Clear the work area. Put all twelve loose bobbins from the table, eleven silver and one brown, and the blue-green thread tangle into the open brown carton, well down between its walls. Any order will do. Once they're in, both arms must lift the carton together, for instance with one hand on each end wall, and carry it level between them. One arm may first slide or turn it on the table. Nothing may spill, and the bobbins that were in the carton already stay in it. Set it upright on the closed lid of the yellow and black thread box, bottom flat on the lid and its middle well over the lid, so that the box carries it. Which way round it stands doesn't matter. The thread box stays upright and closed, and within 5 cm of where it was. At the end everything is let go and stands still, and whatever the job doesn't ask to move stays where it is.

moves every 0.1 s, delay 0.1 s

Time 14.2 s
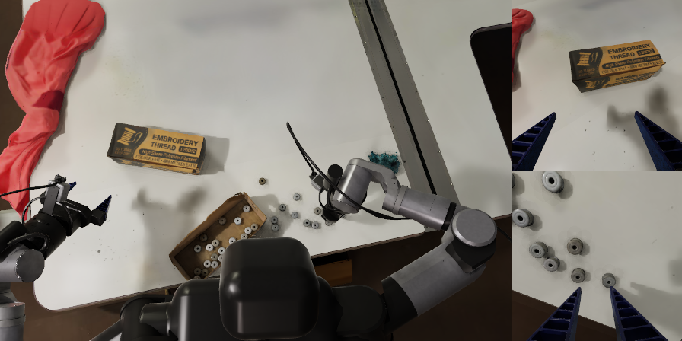C574 R566796301500600500574500568038e613703270 L395752310528560575594501465104e385715194

R510505499
R509505499
R509506499
R507505499
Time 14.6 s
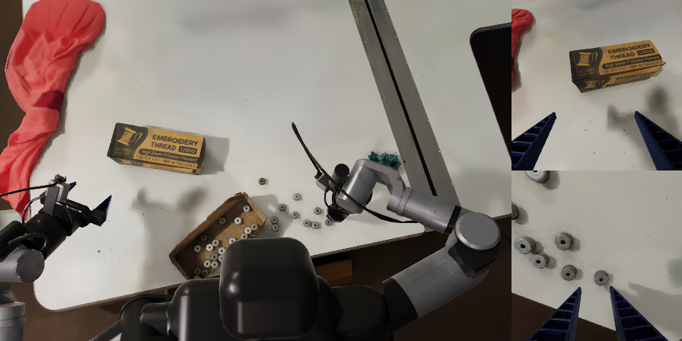C574 R569797301500600500574500567038e614702268 L395752310528560575594501465104e385715194

R506505499
R505507499
R506508499
R504505499
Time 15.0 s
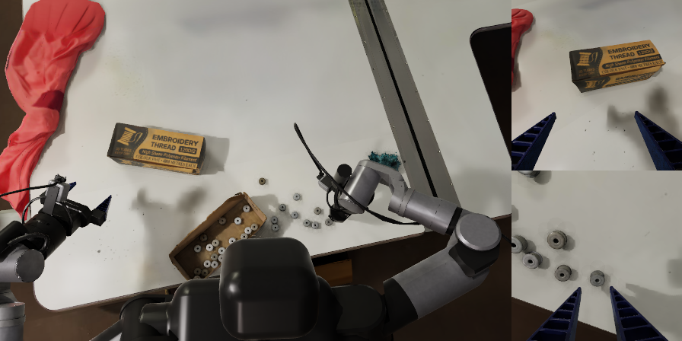C574 R571799302500600500574500567038e614703267 L395752310528560575594501465104e385715194

R503502499
R502502499
R501502499
R501501499
R501501499
R501501499
R501501499
R501501499
R501501499
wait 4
R500506500
R500512500
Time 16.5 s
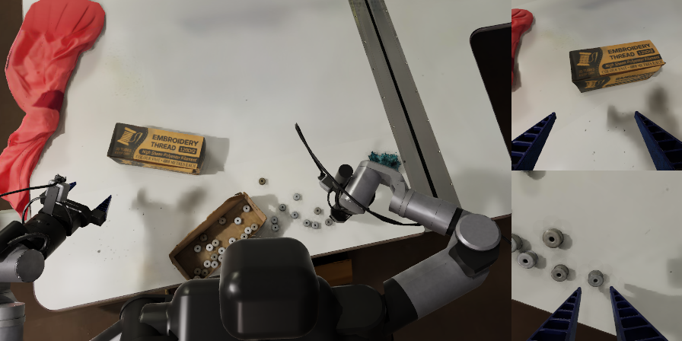C574 R572801302500600500574500567038e614704267 L395752310528560575594501465104e385715194

R499514500500500500492
R499512500500500500492
R499506500500500500474
R500502499500500500478
